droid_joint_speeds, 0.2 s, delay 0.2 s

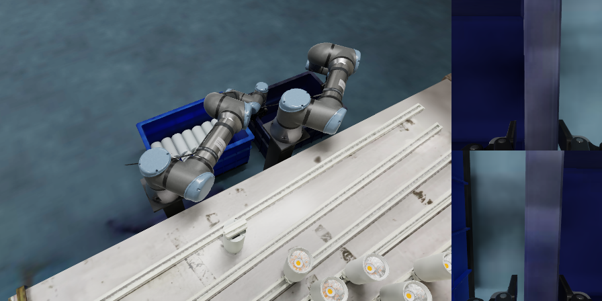R joints -323 -190 -30 -51 90 -52, -385 428 277, 0 -1 -100, 3 100 -1, 44. L joints 38 -184 -45 -42 90 -51, -372 1006 279, 1 0 -100, 3 100 0, 44. Camera 570 -327 1803, -47 25 -85, 48 88 0

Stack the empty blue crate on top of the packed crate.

[0.00, 0.01, 0.00, -0.01, 0.00, 0.00, 0.67, 0.00, 0.01, -0.01, -0.01, 0.00, 0.00, 0.67]
